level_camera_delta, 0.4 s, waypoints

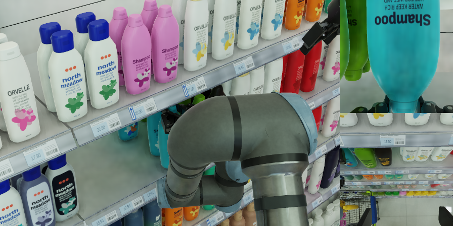R 357 531 1077, -30 88 37, 78 0 63, 87. L -3 733 1113, -57 0 82, -82 0 -57, 36. Camera 941, 0 56 83, 100 0 0

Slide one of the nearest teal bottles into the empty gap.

L359500407500502500464
